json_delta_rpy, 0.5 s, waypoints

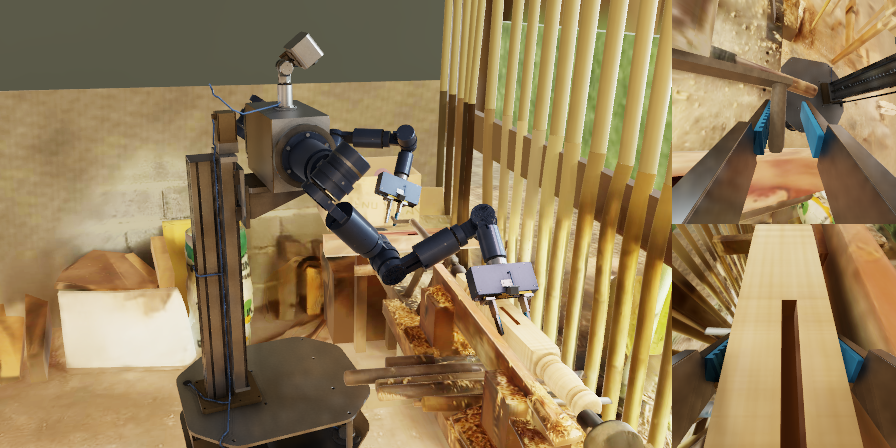R 425 -670 168, -12 -72 -68, -99 15 1, 68. L 494 147 156, -43 -47 -77, -90 15 41, 27. Base. Head -5 51. Camera -444 -1749 914, 34 88 -34, 93 -36 0

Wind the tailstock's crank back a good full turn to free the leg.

{"right": {"position": {"x": 0.3, "y": -0.2, "z": 2.7}, "rotation": {"roll": -0.4, "pitch": -0.5, "yaw": 0.0}, "grip": 0.29}, "left": {"position": {"x": 2.6, "y": 1.1, "z": 8.8}, "grip": 0.28}, "base": {"forward": -0.1, "left": 0.0, "turn_left": 0.0}, "head": {"pan": 0.0, "tilt": -0.1}}
